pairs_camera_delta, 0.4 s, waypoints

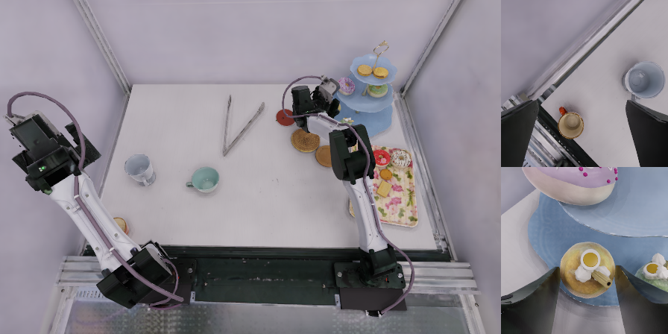R 311 -227 1147, 79 -40 46, 59 66 -45, 51. L -458 -8 758, -54 -15 83, 70 -62 35, 86. Camera 941, -2 -50 -86

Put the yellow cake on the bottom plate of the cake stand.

R: position x=+3 y=-10 z=-10 rotation rx=+2.3 ry=+1.1 rz=+0.8 grip=-21 | L: position x=+0 y=+0 z=+1 rotation rx=+0.2 ry=-0.1 rz=+0.2 grip=+1
